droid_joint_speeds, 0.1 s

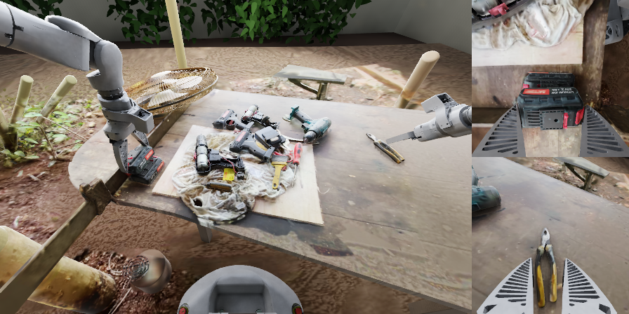R joints 67 -69 -152 -60 86 -20 28, 632 -622 73, 58 2 -82, 21 -97 12, 57. L joints -80 46 155 -94 -28 12 -59, 521 374 81, 1 11 -99, -97 24 2, 115. Base. Head 0 45. Camera 47 24 559, 71 0 -71, 0 -100 0

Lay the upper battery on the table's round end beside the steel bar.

[0.00, 0.00, 0.00, 0.00, 0.00, 0.00, 0.00, 0.51, -0.12, 0.01, 0.00, 0.00, -0.01, 0.00, -0.12, 0.38, 0.000, 0.000, 0.00, 0.00, 0.00]
